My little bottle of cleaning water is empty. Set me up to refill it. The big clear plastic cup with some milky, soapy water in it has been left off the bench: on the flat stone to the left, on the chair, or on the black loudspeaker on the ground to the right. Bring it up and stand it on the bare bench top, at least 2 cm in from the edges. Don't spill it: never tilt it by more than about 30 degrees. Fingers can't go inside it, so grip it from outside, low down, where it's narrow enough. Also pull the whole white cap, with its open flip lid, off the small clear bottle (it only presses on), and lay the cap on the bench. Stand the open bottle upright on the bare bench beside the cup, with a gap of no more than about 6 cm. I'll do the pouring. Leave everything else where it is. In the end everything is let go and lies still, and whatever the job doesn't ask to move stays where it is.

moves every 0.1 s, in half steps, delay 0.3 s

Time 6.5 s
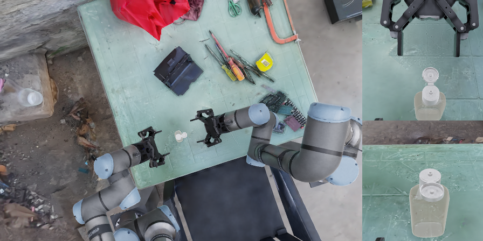C591 R504905236422558477471500596088 L479885227561577521533500406088

hold
R491506496 L506508502500500500481
R481514493 L511516504500500500481
R479516492500498500500 L512518507499500502481
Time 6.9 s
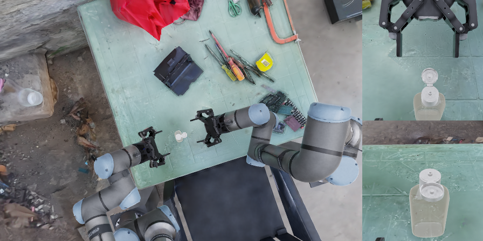C591 R504905236422558477471500596088 L480885227561576521533500406088

R472520489500498500491 L516520508
R468524490500496500491 L518522509500500500474
R464526488500496500491 L519524507500502500479
R462528487 L521526508500502500479
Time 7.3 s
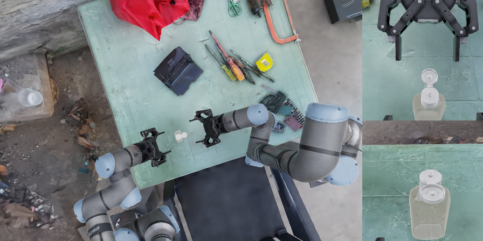C591 R503906236422558477471500596088 L481887228561576521533500405071

R463528486500496500495 L521526508500502500479
R468524488 L517522507500500500493
R470522488 L514518508
R474520490 L510514506
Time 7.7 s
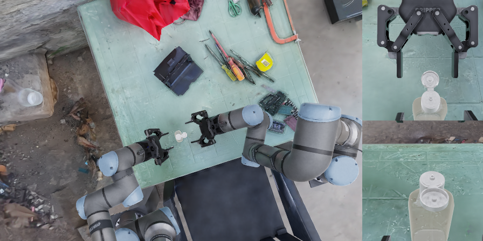C591 R499909234422558476470500595079 L483890229561577521532500405051

R474520490 L509512505
R476520491 L507510503
R478518491 L507508503
R479518494 L506506502
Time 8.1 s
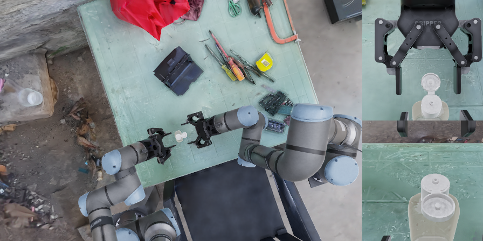C591 R495911233422558475469500595079 L485892229561576521532500405048

R481516495 L505506504
R481514495500498500500 L503506503
R483512493 L503506503
R485512494 L503504503
